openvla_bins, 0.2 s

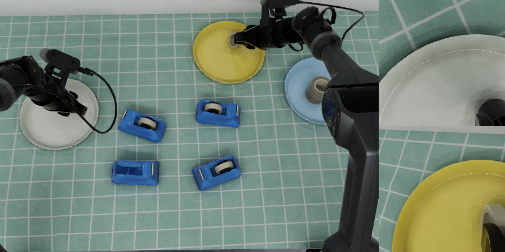R 131 -219 955, -55 -13 82, 83 -12 54, 11. L -281 -52 888, 8 14 99, 91 40 -13, 25. Camera 858, 3 -35 -93

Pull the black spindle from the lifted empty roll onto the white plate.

128 128 128 128 129 129 81 128 128 128 127 128 127 107
